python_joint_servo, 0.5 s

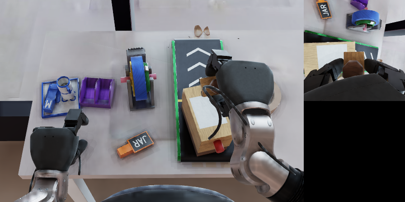R joints -26 -39 39 -33 -51 58 13, 328 -96 174, 47 30 -83, 82 19 53, 33, tips -12 56 127, -13 98 125, -47 34 57. L joints -7 53 -53 -5 20 28 61, 287 162 46, 59 -44 -68, 71 -11 69, 32, tips 26 56 121, 29 96 126, 51 33 44. Camera -14 10 694, 51 1 -86, 3 -100 0
right.servo_j([-0.453, -0.675, 0.686, -0.584, -0.898, 1.018, 0.231])
right.gripper.move(0.033)
right.move_thumb(-0.012, 0.056, 0.127)
right.move_index(-0.013, 0.098, 0.125)
right.move_middle(-0.047, 0.034, 0.057)
left.servo_j([-0.129, 0.924, -0.927, -0.088, 0.354, 0.490, 1.059])
left.gripper.move(0.032)
left.move_thumb(0.026, 0.056, 0.121)
left.move_index(0.029, 0.096, 0.126)
left.move_middle(0.051, 0.033, 0.044)

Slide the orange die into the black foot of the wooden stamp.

right.gripper.move(0.000)
left.servo_j([-0.345, 1.077, -1.167, 0.017, 0.719, 0.196, 0.993])
left.gripper.move(0.038)
left.move_thumb(0.026, 0.057, 0.121)
left.move_index(0.029, 0.095, 0.125)
